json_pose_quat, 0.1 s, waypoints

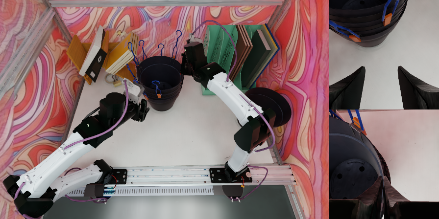R 464 -83 275, 86 15 -49, 7 -98 -17, 2. L 251 107 263, 76 -52 -39, -55 -83 3, 48. Camera -111 15 849, 50 0 -86, -1 -100 -1
{"right": {"position": [0.464, -0.083, 0.275], "rotation": [0.091, -0.864, 0.012, -0.495], "gripper": 0.002}, "left": {"position": [0.251, 0.107, 0.263], "rotation": [0.171, 0.802, -0.233, 0.523], "gripper": 0.048}}

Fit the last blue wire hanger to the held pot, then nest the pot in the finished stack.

{"right": {"position": [0.465, -0.081, 0.271], "rotation": [0.097, -0.866, 0.005, -0.490], "gripper": 0.000}, "left": {"rotation": [0.168, 0.803, -0.233, 0.521]}}
